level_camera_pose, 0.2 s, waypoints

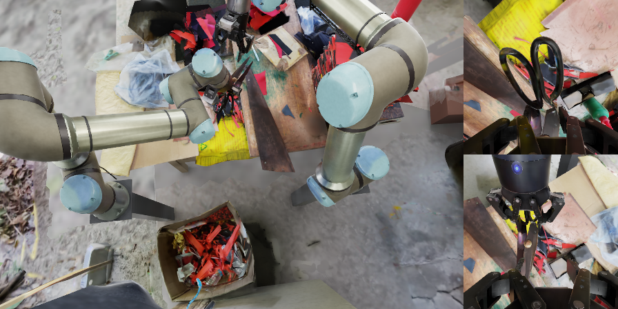R -15 809 622, -16 94 -31, -89 0 46, 67. L -24 887 525, 17 94 29, -86 0 51, 45. Camera 1043, -1 96 28, 100 1 0
R496702406484594469411500546067 L494722381517594529414500551045

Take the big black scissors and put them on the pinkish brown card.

R494708402484594469411500545067 L486721383515594530411500545006
